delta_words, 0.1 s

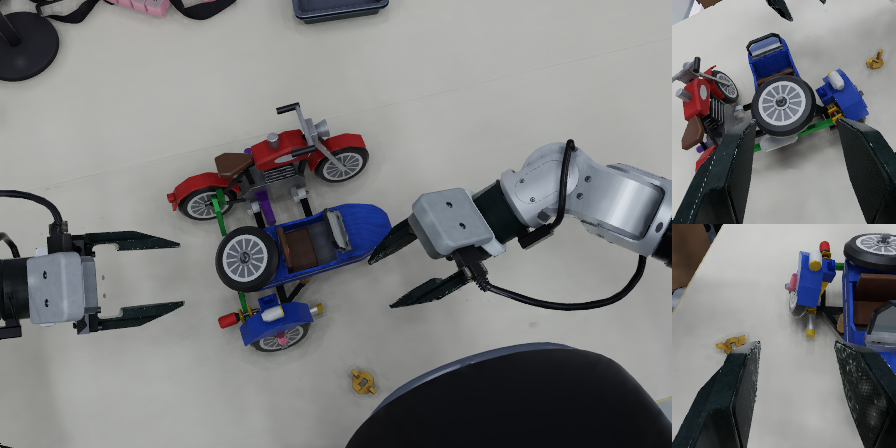R 50 582 159, -78 51 -36, -42 0 91, 42. L -146 553 155, 91 36 19, 8 31 -95, 47. Camera 684, 0 94 34, 100 0 0

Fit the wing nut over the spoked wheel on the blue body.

R left 1 up 22 away 27 cw 6 tipleft 1 open 1 L right 10 up 6 near 10 tipaway 4 cw 7 tipleft 3 open 1
